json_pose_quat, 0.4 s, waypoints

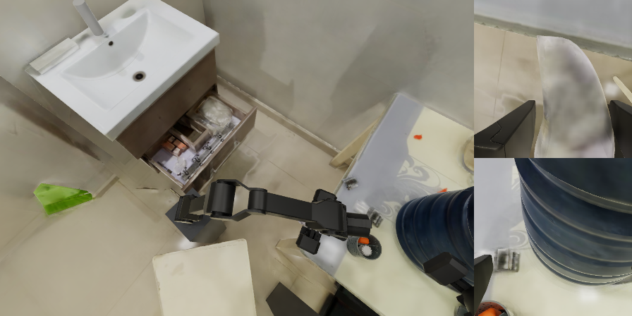R 353 -306 645, 74 2 -67, 2 -100 0, 86. L 267 -20 449, 20 -4 -98, -93 -31 -18, 40. Camera 36 108 1196, 27 26 -93, 69 -73 0
{"right": {"position": [0.353, -0.306, 0.645], "rotation": [0.005, -0.915, -0.009, -0.404], "gripper": 0.086}, "left": {"position": [0.267, -0.020, 0.449], "rotation": [0.042, -0.803, 0.587, -0.095], "gripper": 0.040}}

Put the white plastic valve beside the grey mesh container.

{"left": {"position": [0.241, -0.129, 0.430], "rotation": [0.032, -0.763, 0.637, -0.101], "gripper": 0.026}}
